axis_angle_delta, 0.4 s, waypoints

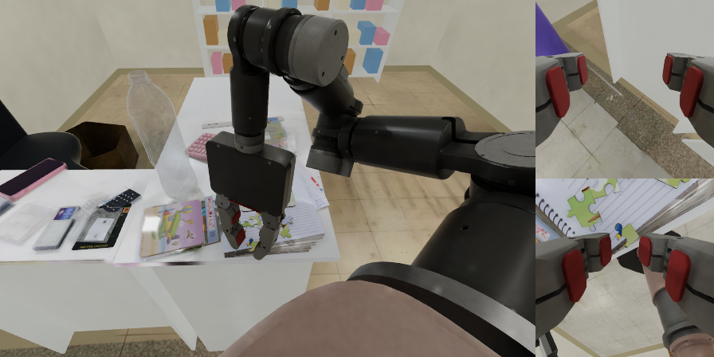R 304 -226 27, -4 9 -100, -94 -33 0, 40. L 608 413 -226, 74 0 -68, -1 -100 -2, 105. Base. Head -44 45. Camera 59 -54 532, 52 -48 -70, -68 -74 0

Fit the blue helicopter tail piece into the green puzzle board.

right position: -0.4 0.0 0.0; rotation: -0.13 -0.05 0.99 7.2; gripper: 4.7
left position: 0.0 0.0 0.0; rotation: 0.96 -0.17 -0.23 0.1; gripper: 10.6
base: 0.0 0.0 0.0
head: 0.1 0.0
